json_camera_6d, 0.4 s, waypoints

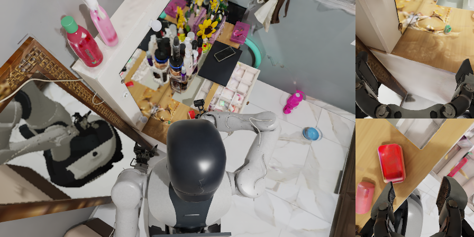R 163 -22 1326, -10 -16 98, 97 -22 7, 69. L -200 161 1236, 12 -84 53, 99 11 -5, 121. Camera 1449, -1 -30 -95
{"right": {"position": [0.163, -0.022, 1.326], "rotation": [-0.206, -0.962, -0.179, 0.973, -0.220, 0.066], "gripper": 0.069}, "left": {"position": [-0.200, 0.161, 1.236], "rotation": [0.020, -0.528, -0.849, 0.992, 0.114, -0.047], "gripper": 0.121}}

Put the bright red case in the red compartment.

{"right": {"position": [0.114, -0.023, 1.327], "rotation": [-0.348, -0.916, -0.199, 0.922, -0.373, 0.104], "gripper": 0.070}, "left": {"position": [-0.200, 0.161, 1.236], "rotation": [0.020, -0.528, -0.849, 0.992, 0.114, -0.047], "gripper": 0.121}}
